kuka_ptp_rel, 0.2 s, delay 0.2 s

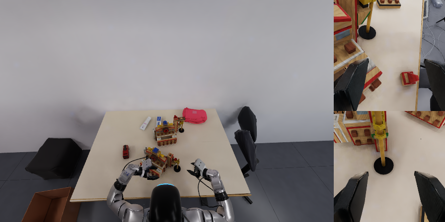R joints -14 -64 -15 -20 42 46 56, 279 -162 124, 47 72 -51, 83 -56 -2, 51. L joints -40 51 -3 -27 -50 70 -53, 234 57 138, 10 -87 -48, -92 -26 29, 63. Camera -61 -8 1004, 70 1 -72, 2 -100 1

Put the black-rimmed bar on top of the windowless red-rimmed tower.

R: PTP_REL {A1 3.64, A2 1.89, A3 -1.45, A4 4.75, A5 -2.83, A6 -5.82, A7 1.84}
R: GRIP(57.1)
L: GRIP(64.1)
